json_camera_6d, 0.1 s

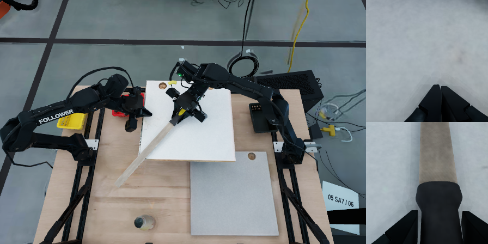R -25 -13 869, -56 76 33, -76 -63 16, 26. L -139 -31 898, 76 27 59, 0 91 -41, 0. Camera 1025, 0 -41 -91
{"right": {"position": [-0.025, -0.013, 0.869], "rotation": [-0.330, 0.162, -0.930, -0.757, -0.635, 0.158], "gripper": 0.026}, "left": {"position": [-0.139, -0.031, 0.898], "rotation": [0.648, -0.314, -0.694, 0.000, 0.911, -0.412], "gripper": 0.000}}

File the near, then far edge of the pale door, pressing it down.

{"right": {"position": [-0.025, -0.012, 0.870], "rotation": [-0.358, 0.203, -0.911, -0.756, -0.635, 0.155], "gripper": 0.000}, "left": {"position": [-0.139, -0.031, 0.898], "rotation": [0.648, -0.314, -0.693, 0.000, 0.911, -0.413], "gripper": 0.000}}
